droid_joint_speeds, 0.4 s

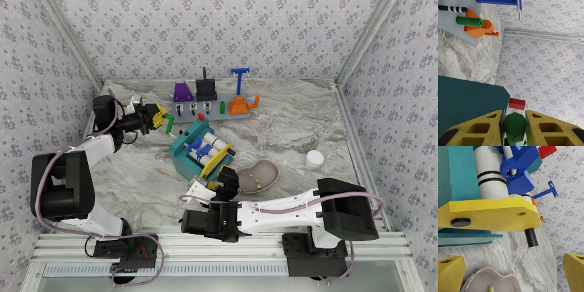R joints 87 96 57 -32 71 9, 179 4 164, 95 5 -32, 30 -48 82, 76. L joints 4 93 49 21 66 -74, 395 189 208, 46 -87 -17, 17 -10 98, 15. Camera -112 -3 855, 50 1 -86, 0 -100 -1

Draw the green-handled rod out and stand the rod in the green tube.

[0.00, 0.00, 0.00, 0.00, 0.00, 0.00, 0.20, -0.10, 0.11, 0.54, -1.17, -0.29, 0.41, 1.00]
